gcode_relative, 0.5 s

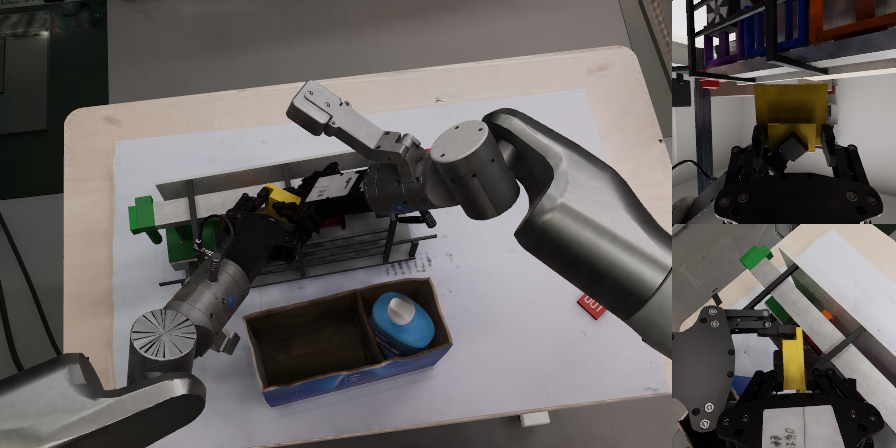R 503 -2 254, 25 72 -65, 81 -52 -27, 17. L 494 8 252, 72 -47 -52, 55 84 0, 51. Camera 175 -16 1030, 35 -5 -93, -13 -99 0

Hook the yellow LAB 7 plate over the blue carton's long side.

T1 G91 G1 X-0.6 Y-0.8 Z0.6 A-0.1 B0.0 C0.0 S0.0
T2 G91 G1 X-13.1 Y8.5 Z9.1 A-0.1 B0.2 C0.1 S53.6
